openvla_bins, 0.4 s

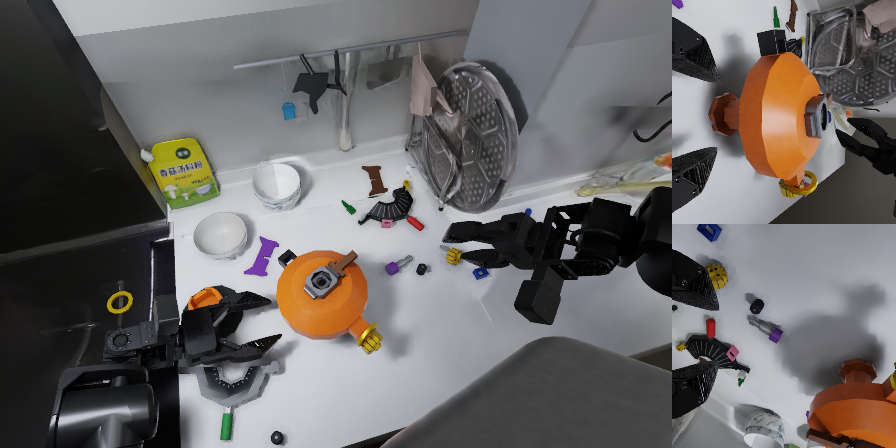R 226 45 707, -48 12 87, -75 -58 -33, 52. L -118 181 710, 87 -10 48, 38 76 -52, 66. Camera 766, 0 -56 -83

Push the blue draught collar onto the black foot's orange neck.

166 120 135 123 164 121 145 128 128 128 128 128 128 183
